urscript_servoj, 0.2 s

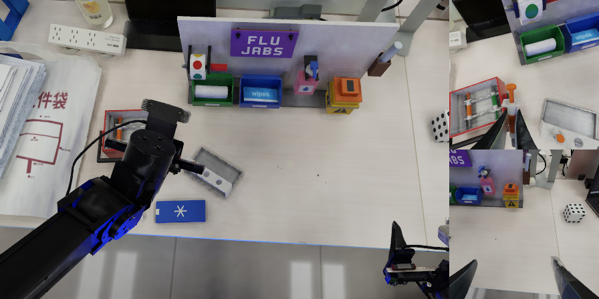R joints -1 25 34 -36 -6 -4, 233 -295 208, 87 7 -50, 9 -100 1, 83. L joints -34 87 59 -15 -20 -9, 385 127 144, 74 -7 -67, -21 -97 -12, 9. Camera 162 13 759, 31 1 -95, 5 -100 1
servoj([-0.0227, 0.4414, 0.5976, -0.6327, -0.1081, -0.0753]) # right
rq_move(13) # right
servoj([-0.5920, 1.5216, 1.0301, -0.2541, -0.3575, -0.1511]) # left
rq_move(229) # left

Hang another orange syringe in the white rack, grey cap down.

rq_move(12) # right
servoj([-0.7381, 1.4634, 0.7760, 0.2767, -0.4993, -0.0994]) # left
rq_move(255) # left
